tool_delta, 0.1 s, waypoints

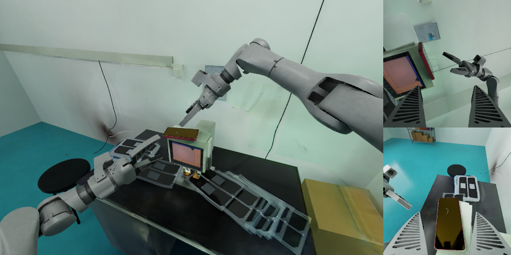R -28 318 631, -65 76 11, 18 0 98, 118. L -125 368 469, 73 -15 67, 8 -95 -30, 119. Base. Camera 751, 0 51 86, 100 -1 0

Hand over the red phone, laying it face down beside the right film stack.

R500502500501500500500 L500499500500500500500 B499500500
